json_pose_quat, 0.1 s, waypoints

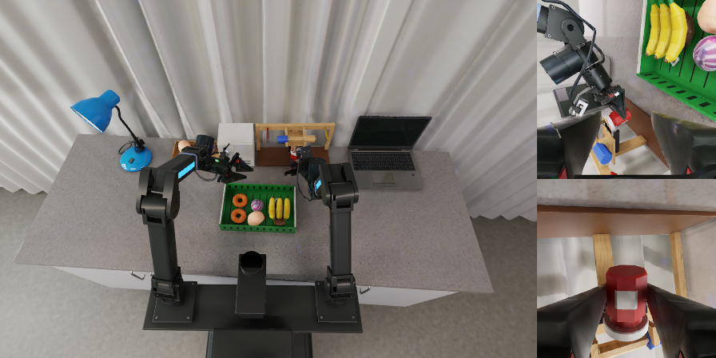R 546 -161 94, 84 35 -42, -34 93 11, 38. L 413 37 199, 5 -86 -51, -4 50 -86, 53. Camera -133 -39 1094, 50 0 -86, 0 -100 0
{"right": {"position": [0.546, -0.161, 0.094], "rotation": [0.521, -0.115, 0.834, 0.139], "gripper": 0.038}, "left": {"position": [0.413, 0.037, 0.199], "rotation": [0.012, -0.032, 0.867, -0.497], "gripper": 0.053}}

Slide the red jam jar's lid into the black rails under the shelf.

{"right": {"position": [0.553, -0.159, 0.093], "rotation": [0.528, -0.118, 0.830, 0.136], "gripper": 0.000}, "left": {"position": [0.414, 0.037, 0.199], "rotation": [0.016, -0.029, 0.868, -0.495], "gripper": 0.054}}
